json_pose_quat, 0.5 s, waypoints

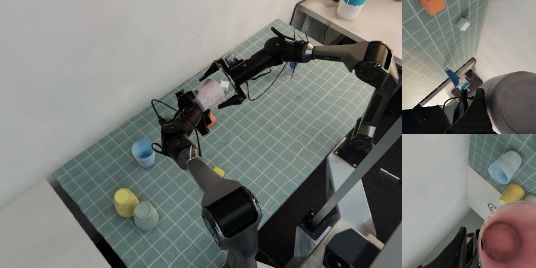R 393 -6 242, 32 84 -44, -73 -8 -68, 95. L 391 52 244, 42 -80 -42, 73 3 68, 61. Camera -30 456 985, 39 -38 -84, -69 -72 0
{"right": {"position": [0.393, -0.006, 0.242], "rotation": [0.521, -0.728, 0.436, 0.093], "gripper": 0.095}, "left": {"position": [0.391, 0.052, 0.244], "rotation": [0.535, 0.692, 0.479, -0.066], "gripper": 0.061}}

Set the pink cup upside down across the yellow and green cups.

{"right": {"position": [0.382, -0.077, 0.262], "rotation": [0.489, -0.791, 0.363, 0.058], "gripper": 0.096}, "left": {"position": [0.383, 0.114, 0.249], "rotation": [0.481, 0.760, 0.437, -0.015], "gripper": 0.054}}
